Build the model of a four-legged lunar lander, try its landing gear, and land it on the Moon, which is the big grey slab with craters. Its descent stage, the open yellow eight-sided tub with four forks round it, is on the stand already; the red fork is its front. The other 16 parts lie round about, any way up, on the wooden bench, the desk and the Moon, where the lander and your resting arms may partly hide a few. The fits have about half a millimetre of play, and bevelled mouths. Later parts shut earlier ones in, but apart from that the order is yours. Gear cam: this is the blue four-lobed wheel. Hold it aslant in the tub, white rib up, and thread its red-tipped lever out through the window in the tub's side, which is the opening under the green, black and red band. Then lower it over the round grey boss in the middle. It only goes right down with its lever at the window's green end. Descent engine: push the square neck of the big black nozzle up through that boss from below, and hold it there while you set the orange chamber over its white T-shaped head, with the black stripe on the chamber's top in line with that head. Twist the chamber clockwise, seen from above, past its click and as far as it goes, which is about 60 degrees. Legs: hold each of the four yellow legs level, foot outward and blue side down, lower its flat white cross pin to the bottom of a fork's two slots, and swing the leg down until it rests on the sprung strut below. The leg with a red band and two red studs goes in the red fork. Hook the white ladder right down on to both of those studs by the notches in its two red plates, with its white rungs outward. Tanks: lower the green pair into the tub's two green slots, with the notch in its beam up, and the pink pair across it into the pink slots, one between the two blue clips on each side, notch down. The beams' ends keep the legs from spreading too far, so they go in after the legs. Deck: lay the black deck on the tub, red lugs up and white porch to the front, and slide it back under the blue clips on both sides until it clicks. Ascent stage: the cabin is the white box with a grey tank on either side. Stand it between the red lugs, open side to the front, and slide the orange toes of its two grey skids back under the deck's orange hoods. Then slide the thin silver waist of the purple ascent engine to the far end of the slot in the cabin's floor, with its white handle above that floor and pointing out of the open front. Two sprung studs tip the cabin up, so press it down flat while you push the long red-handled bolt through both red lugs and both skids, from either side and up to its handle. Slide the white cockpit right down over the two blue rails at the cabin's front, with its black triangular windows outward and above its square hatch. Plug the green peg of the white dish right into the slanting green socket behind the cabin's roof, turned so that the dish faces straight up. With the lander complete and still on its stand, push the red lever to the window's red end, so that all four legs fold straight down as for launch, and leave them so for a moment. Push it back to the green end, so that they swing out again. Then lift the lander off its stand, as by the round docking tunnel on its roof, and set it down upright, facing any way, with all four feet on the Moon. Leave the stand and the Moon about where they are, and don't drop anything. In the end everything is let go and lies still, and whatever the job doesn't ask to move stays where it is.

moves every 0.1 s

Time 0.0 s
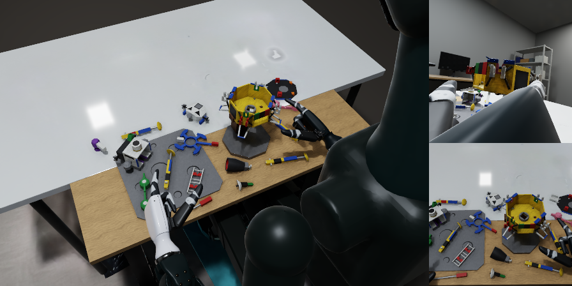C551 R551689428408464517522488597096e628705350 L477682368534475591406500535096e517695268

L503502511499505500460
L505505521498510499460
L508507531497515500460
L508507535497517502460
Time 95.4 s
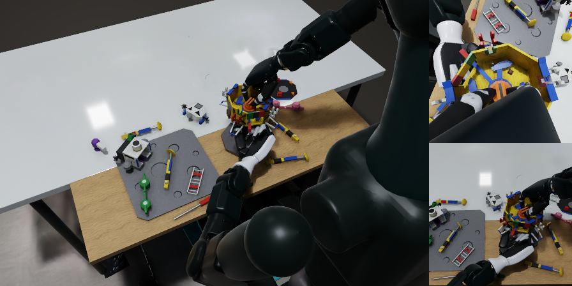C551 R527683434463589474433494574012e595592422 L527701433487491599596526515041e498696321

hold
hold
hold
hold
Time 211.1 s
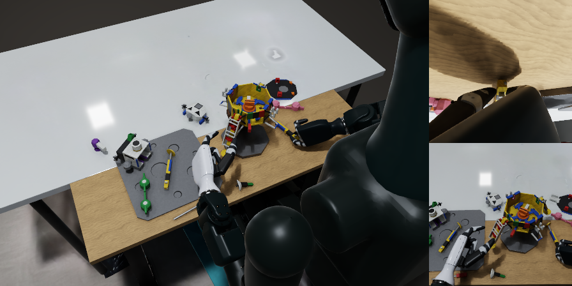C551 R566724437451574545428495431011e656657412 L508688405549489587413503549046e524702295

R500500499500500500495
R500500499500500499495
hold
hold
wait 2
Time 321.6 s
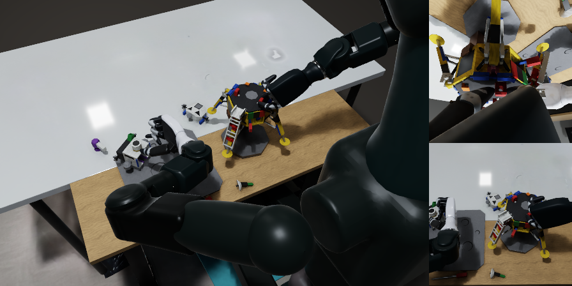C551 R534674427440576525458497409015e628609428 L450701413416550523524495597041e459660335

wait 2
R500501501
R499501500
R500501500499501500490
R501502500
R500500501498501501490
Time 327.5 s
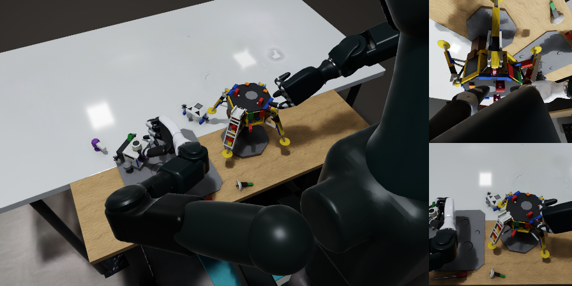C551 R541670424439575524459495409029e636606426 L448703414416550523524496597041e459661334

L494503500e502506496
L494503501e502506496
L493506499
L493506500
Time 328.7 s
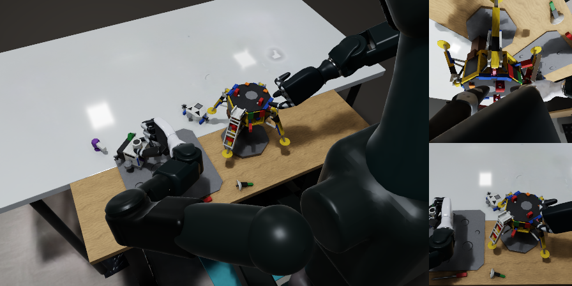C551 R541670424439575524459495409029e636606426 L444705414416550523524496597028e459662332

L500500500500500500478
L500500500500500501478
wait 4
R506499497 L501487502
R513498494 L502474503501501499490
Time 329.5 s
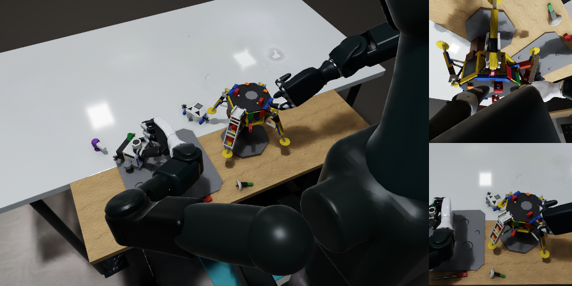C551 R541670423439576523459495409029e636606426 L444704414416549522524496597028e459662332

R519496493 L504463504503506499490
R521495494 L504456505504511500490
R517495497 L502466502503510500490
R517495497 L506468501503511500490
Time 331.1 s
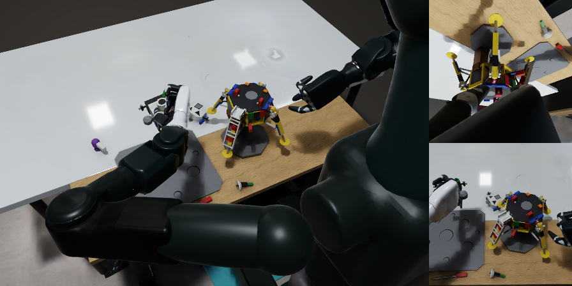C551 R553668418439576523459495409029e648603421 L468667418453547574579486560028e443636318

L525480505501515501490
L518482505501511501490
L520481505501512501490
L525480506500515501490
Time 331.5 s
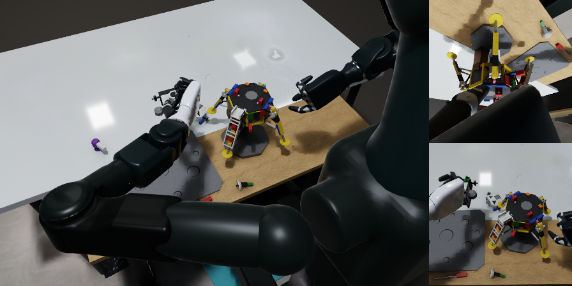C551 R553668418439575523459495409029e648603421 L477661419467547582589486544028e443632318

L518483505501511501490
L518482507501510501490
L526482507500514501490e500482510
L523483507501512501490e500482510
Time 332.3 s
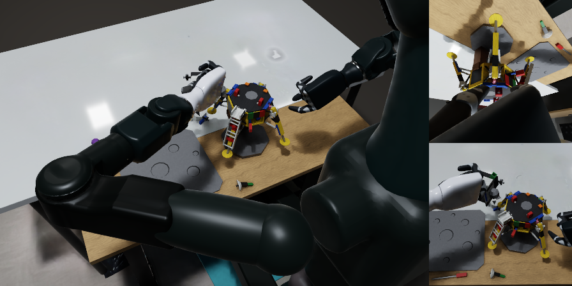C551 R553668418439575523459495409029e648603421 L495651423496547588599489511028e443622325

L530485508499514501490
L526485509500512502490e506482519
L528485510500512502490e507481521
L533485510500514502490
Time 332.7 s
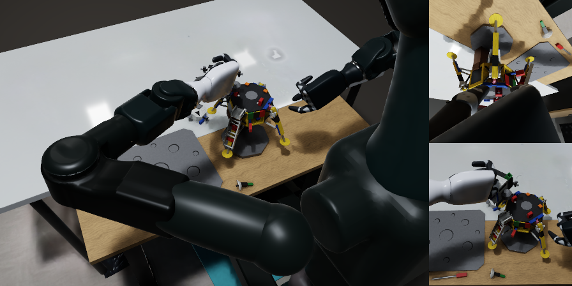C551 R553668418439575523459495409029e648603421 L505647425510548587599491494028e445617331

L532487510500513501490
L533490510499512502490
L532494510498511502490e514486527
L532495510499511502490
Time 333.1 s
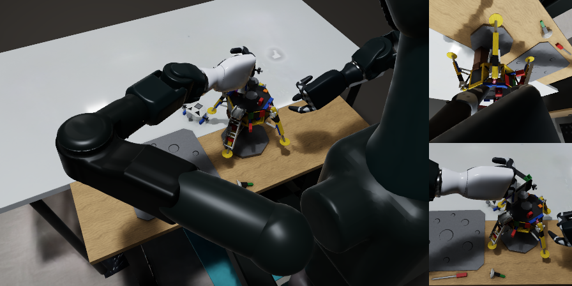C551 R553668418439575523459495409029e648603421 L515645428521550584598493480028e449614339

L520494507500506501490
L515499505500504501490
L515505504500505501490
L514506504500505501490
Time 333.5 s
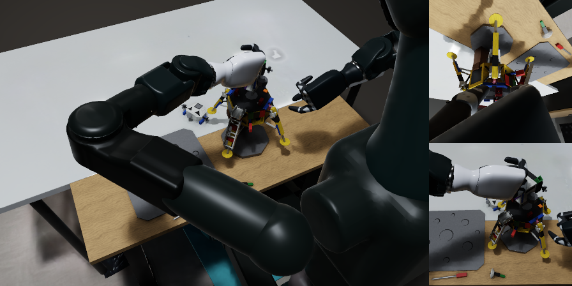C551 R553668418439575523459495409029e648603421 L522645430527551582596495471028e452613345

L514505503500504500490e508493511
L508506502e505493507
L503505501
L500505501
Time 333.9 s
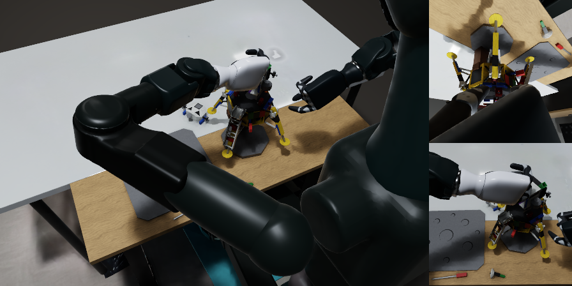C551 R553668418439575523459495409029e648603421 L525648430530552580595495468028e454612348

L500505501
L500507501
L500506500
L500503500
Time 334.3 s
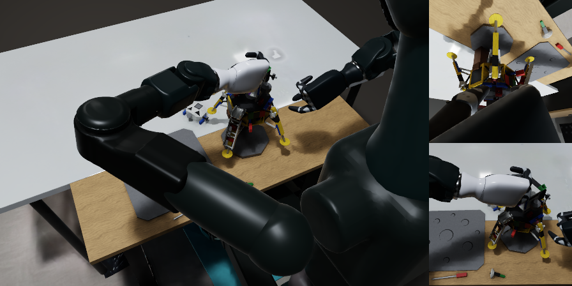C551 R553668418439575523459495409029e648603421 L525650430530551581595495468028e454613348

hold
hold
hold
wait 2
L501501500500501500490
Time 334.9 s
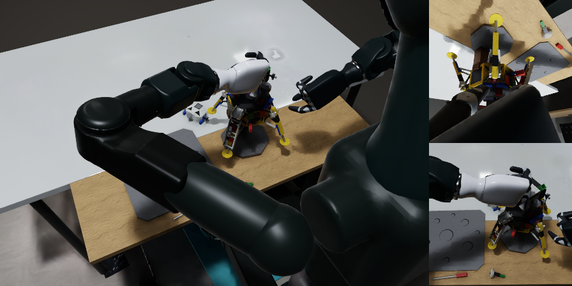C551 R553668418439575523459495409029e648603421 L525650431529551581595495469028e454614348

L501503500502502500490
L500505500
L500509500
L500507500
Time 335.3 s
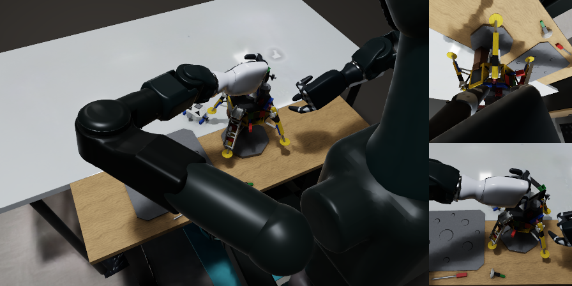C551 R553668418439575523459495409029e648603421 L525652431530549582595496468028e454615348

L501506499
L501506499
L501509499
L500510499
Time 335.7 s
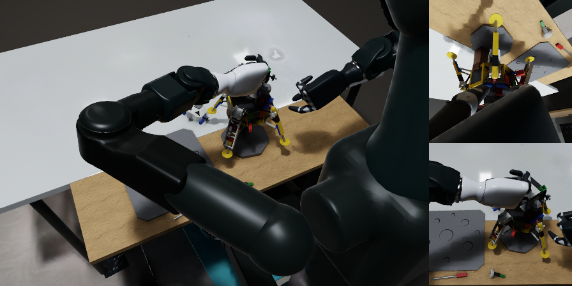C551 R553668418439575523459495409029e648603421 L525653431531548582594496467028e454616348

L500512499
L499512499
L500507499
L500504498
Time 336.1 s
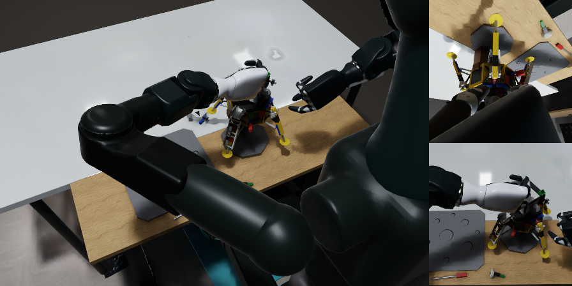C551 R553668418439575523459495409029e648603421 L525656431531549581594496467028e454618349

L500503499
L499503499
L499503499
L499503500
L499502500
hold
L501500501498500502490
L501500502497499502490
L501500503496500502490
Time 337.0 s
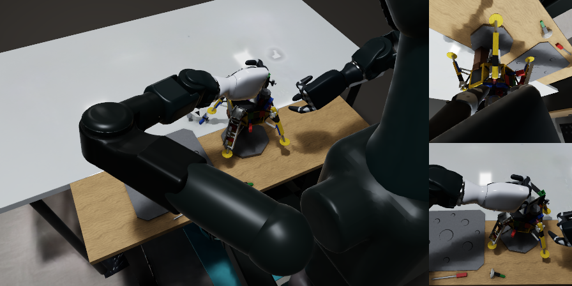C551 R553668418439575523459495409029e648603421 L526656431530551581594496467028e455617349

L502501503496500502490
L501500503
L501500503
L501501502
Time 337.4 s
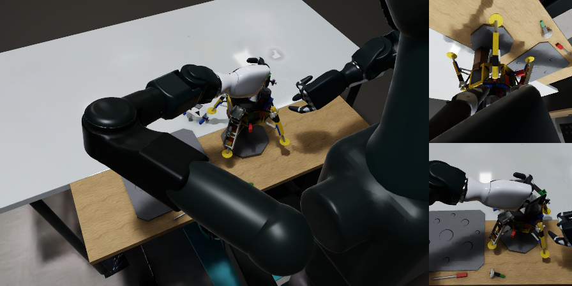C551 R553668418439575523459495409029e648603421 L526656432529553579595497468028e456616351

L501501503
L502501503
L502500504
L502500504
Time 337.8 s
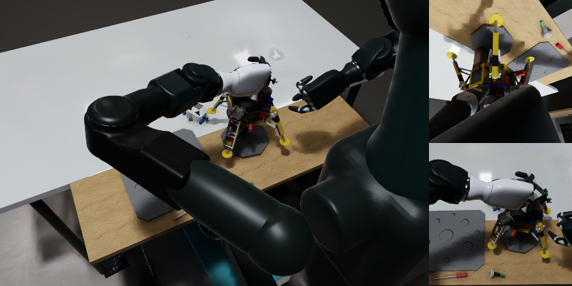C551 R553668418439576523459495409030e648603421 L527656434529553579595497468028e457616352

L502500504
L502500504
L503500504
L502500503
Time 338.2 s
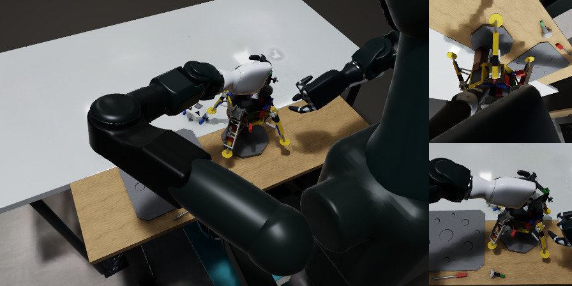C551 R553668418439576523459495409030e648603421 L528656435529554579595497468028e458616353

hold
hold
hold
hold
hold
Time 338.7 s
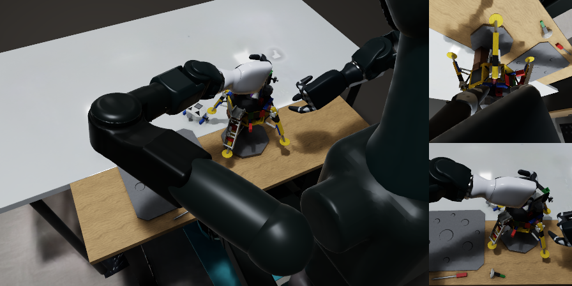C551 R553668418439576523459495409030e648603421 L528656435529554579595497468028e458616353

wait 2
L500499500501500500526
L499497500502500500526
L499497500502500500519
L499498501501500500505
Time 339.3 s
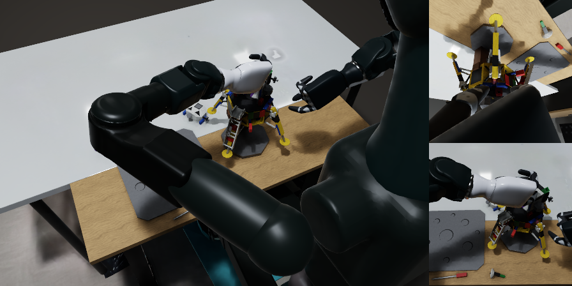C551 R553668418439576523459495409030e648603421 L528656435529554579595497468041e458616353

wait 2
L499497496
L499496492
L498493487
L495491486
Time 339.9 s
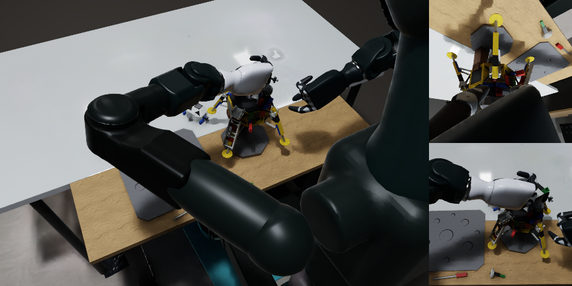C551 R553668418439576523459495409030e648603421 L528655432529553579594497467041e456615351

L495493490
L494489487
L493485481
L494488486
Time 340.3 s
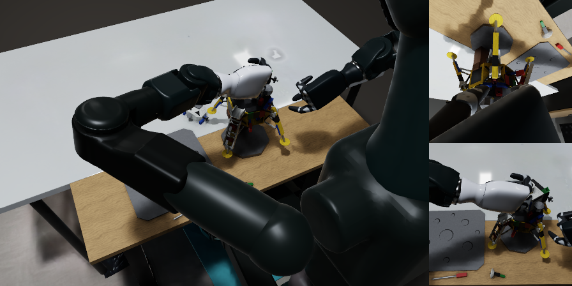C551 R553668418439576523459495409030e648603421 L526652426529554579594497467041e453612347

L496493495
L498497500
L499498500
L500498500
L500498500
L500498500
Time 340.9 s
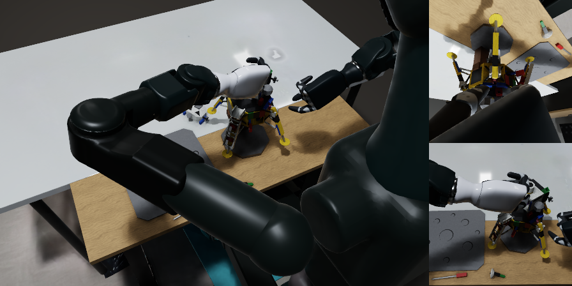C551 R553668418439576523459495409030e648603421 L525651426529554579595498468041e453612345

hold
hold
hold
hold
L489505499501497498482
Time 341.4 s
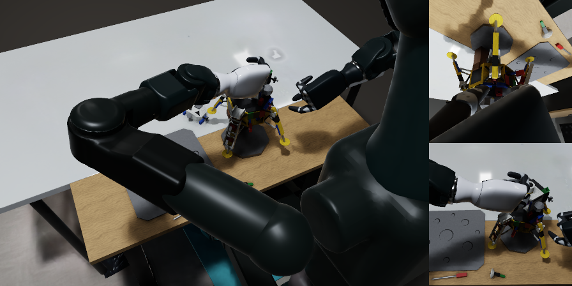C551 R553668418439576523459495409030e648603421 L525651426529553580595497468040e452612345

L479510499502495496482
L468516497503492496491
L463520495503491496500
L468518495502492497500
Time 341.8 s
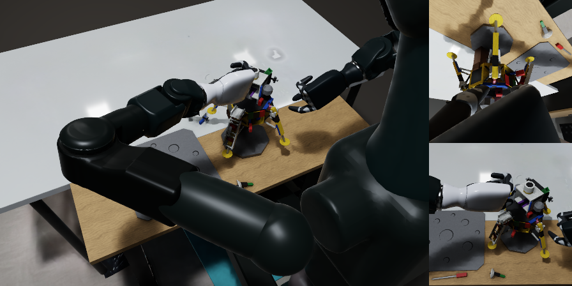C551 R553668418439576523459495409030e648603421 L514654426524547585597494477029e448617338

L468519495501492497500
L466519497502491497500
L462521497503490496500
L474516497501493498500e495520483
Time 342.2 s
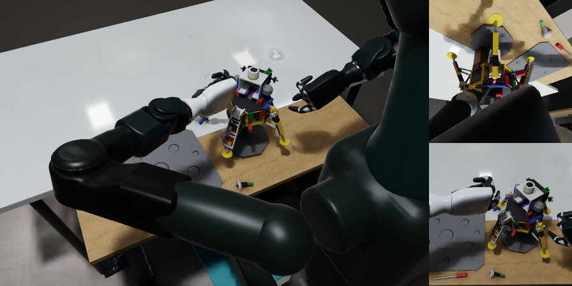C551 R553668418439576523459495409030e648603421 L503659425516543589599490487029e445623331

L475518495500493498500e495521482
L471519495502491497500
L466523494502490497500
L475520494500493499500
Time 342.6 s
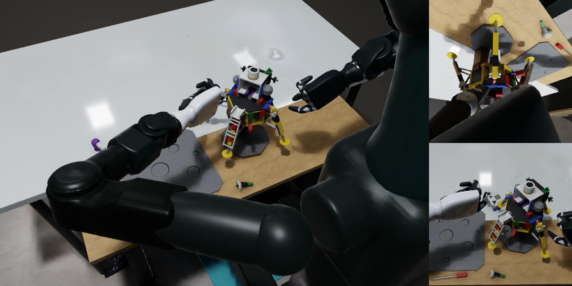C551 R553668418439576523459495409030e648603421 L493665424508540591599487497029e444630325

L476518494500493499500
L472518495501492499500e499522482
L466522493500490499500e500527478
L476520493499493498500
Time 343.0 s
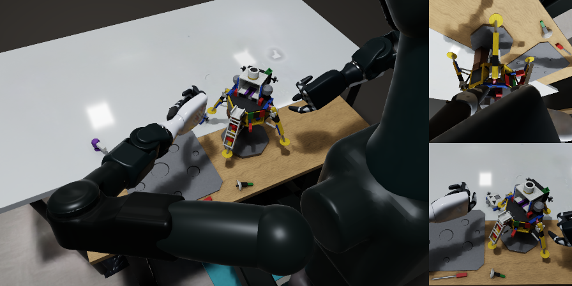C551 R553668418439576523459495409030e648603421 L483670423499539592599486507029e444636320

L478521493499493498500
L474521494500491499500
L468524494499489499500
L467526493498489499500e504524484
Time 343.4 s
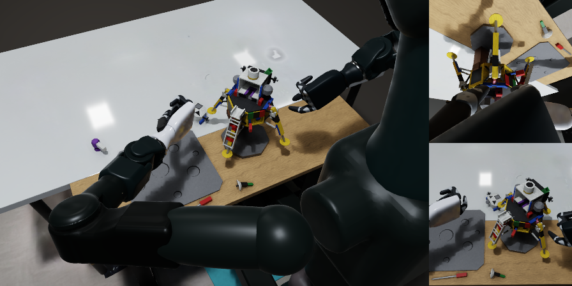C551 R553668418439576523459495409030e648603421 L473676422488539591597485519029e444641316

L466524493499489499500e506526483
L465525492499488498500
L481520493499493499500
L481518494499493500500
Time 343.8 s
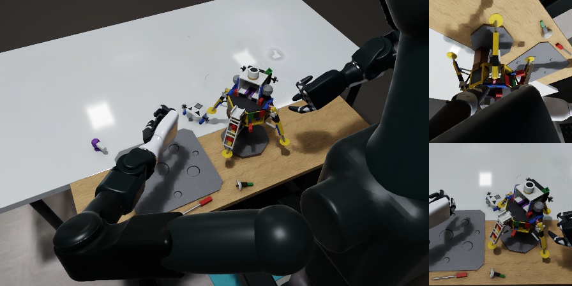C551 R553668418439576523459495409030e648603421 L461684420477540588593484532029e445647311

L474518495499491500500
L468521495498490500500e508521492
L479517495498493500500e508520492
L481518494498493499500
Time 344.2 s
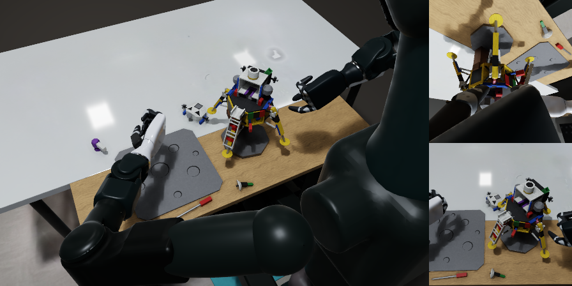C551 R553668418439576523459495409030e648603421 L452688419467541585589484543029e447652309

L476522494498491499500
L468524494497489500500
L481516495498493500500
L482515496498493500500e507515497
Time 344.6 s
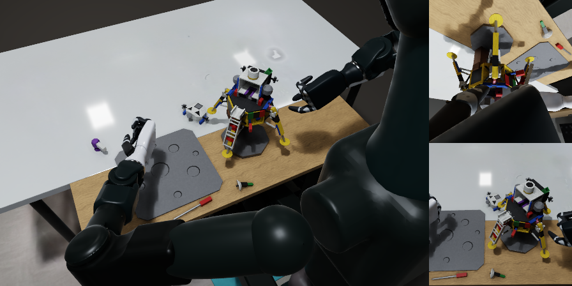C551 R553668418439576523459495409030e648603421 L442695418457543579584486553029e449655309

L476519495498491500500e509518498
L470526492497489499500
L482520493497493499500
L482518496497493500500
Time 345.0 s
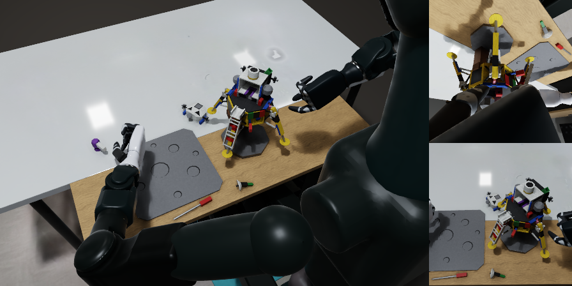C551 R553668418439576523459495409030e648603421 L433701416449546573577487562029e451660309

L477518498497492500500
L475520497497491500500
L479518500498493500500e509513509
L485515502498496500500e510513510
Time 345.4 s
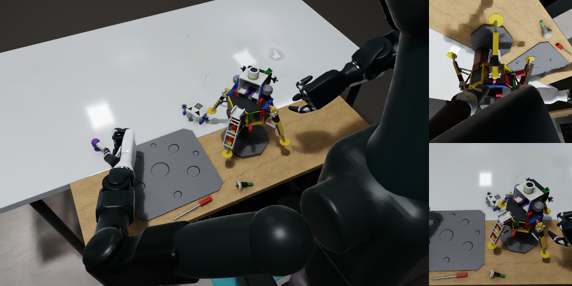C551 R553668418439576523459495409030e648603421 L425707416441547566570490570029e453663312

L490515502499497499500
L492514500499498499500
L496509500
L497506502
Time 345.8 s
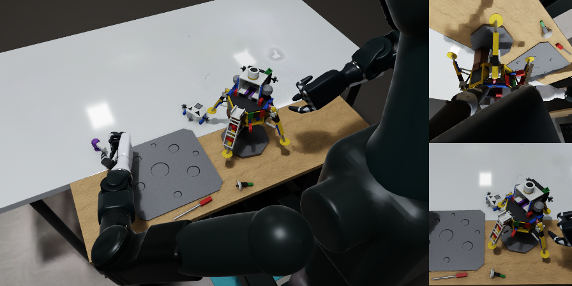C551 R553668418439576523459495409030e648603421 L421712416440550562568490573029e456666315

L498505505
L497505505
L498505505
L497505505
